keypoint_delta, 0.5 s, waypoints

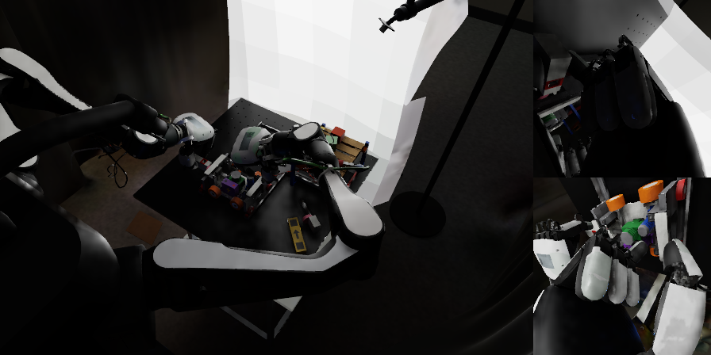R -23 803 675, -15 96 -23, 84 0 -54, 22, tips 37 95 69, 37 48 74, 23 74 6, 39 72 -7, 54 70 -19. L -190 854 774, 40 88 -24, 54 -2 84, 17, tips 36 -95 72, 36 -51 75, 19 -74 13, 34 -73 -1, 49 -73 -14. Camera 899, 0 77 64, 100 0 0

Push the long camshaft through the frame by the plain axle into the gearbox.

R500500500495500504505500497t500499500i500501500 L506502491499495488517496516t500500500l500500500
